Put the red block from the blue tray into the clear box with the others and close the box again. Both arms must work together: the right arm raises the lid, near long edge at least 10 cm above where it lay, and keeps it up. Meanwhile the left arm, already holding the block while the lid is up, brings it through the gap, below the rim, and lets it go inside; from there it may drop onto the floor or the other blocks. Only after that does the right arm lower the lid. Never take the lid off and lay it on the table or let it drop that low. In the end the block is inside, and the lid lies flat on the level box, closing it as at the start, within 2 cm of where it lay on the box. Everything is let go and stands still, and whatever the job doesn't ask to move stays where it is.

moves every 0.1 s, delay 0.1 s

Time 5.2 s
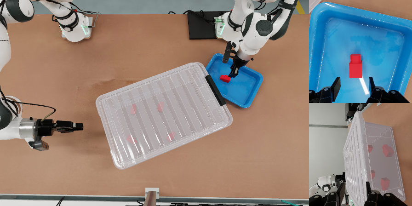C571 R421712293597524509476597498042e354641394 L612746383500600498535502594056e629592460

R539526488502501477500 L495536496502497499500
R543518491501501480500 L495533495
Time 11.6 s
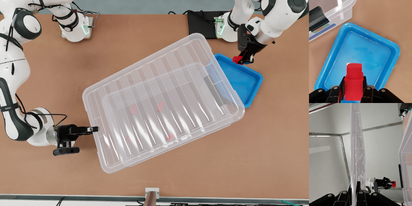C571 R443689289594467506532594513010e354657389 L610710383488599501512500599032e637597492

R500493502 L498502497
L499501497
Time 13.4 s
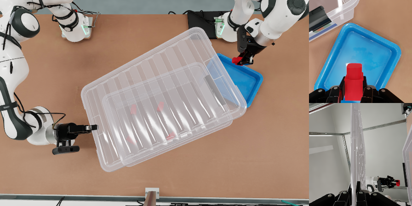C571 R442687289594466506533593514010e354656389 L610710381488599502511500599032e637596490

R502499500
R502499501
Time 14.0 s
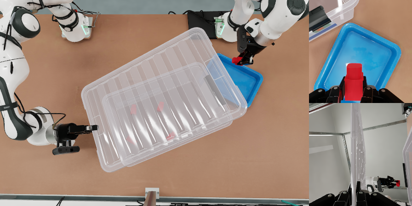C571 R443687289594466506533593514010e354656389 L610710382488599502511500599032e637596490

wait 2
L492493489500498501490
L484488477500495502490
L472481459500492505490
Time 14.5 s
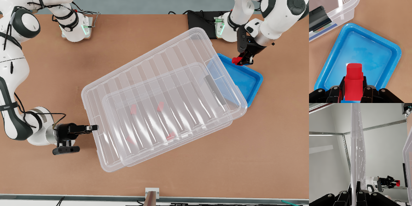C571 R443687289594466506533593514010e354656389 L609710381487599501510500599032e637596489

L463477445501490507490
L458479434502489512490
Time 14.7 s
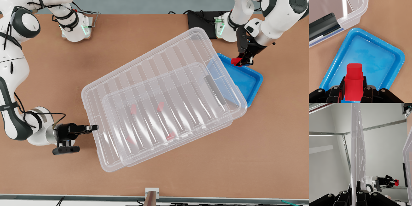C571 R443687289594466506533593514010e354656389 L604705375483598498505503600032e637595486

L455483428503488515490
L455490425503488520490
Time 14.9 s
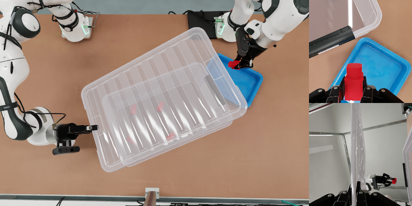C571 R443687289594466506533593514010e354656389 L597700366475597496498504600032e636594480

L456494424502488524490
L456502429500490528490
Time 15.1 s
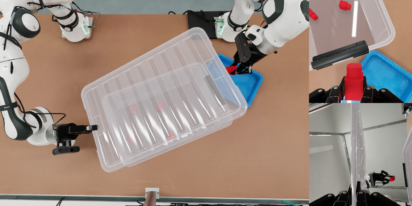C571 R443687289594466506533593514010e354656389 L591698359466594495492503600032e634593473

L456509434498491530490
L455520443497493528490
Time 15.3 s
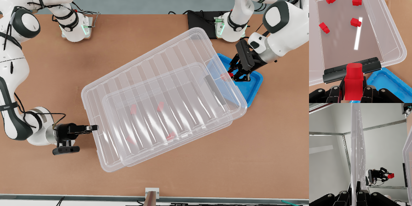C571 R443687289594466506533593514010e354656389 L582697347448585491484501599032e632592462

L455528451496494525490
L451540459497497515490
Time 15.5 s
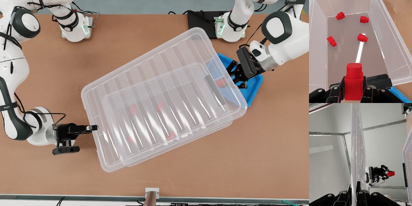C571 R443687289594466506533593514010e354656389 L577699343438577488480500598032e630593456

L448549465498499507490
L445556470
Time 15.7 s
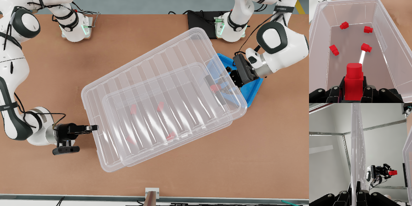C571 R443687289594466506533593514010e354656389 L571704338432571485477499597032e627594449

L442560473
L443563475
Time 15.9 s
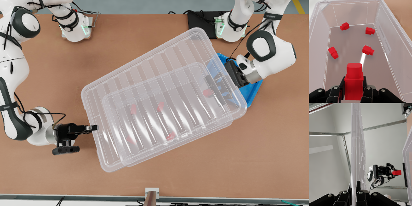C571 R442687289594466506533593514010e354656389 L561713335431570484477499597032e621597440

L444564476
L449560477
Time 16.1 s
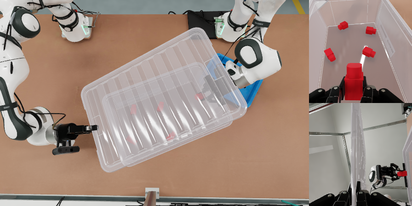C571 R442687289594466506533593514010e354656389 L553721333431571485477499597032e616600433

L453556478
L460548480
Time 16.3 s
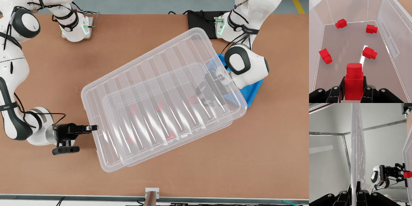C571 R442687289594466506533593514010e354656389 L547727332431571485477499597032e612603429

L466540482
L477527486
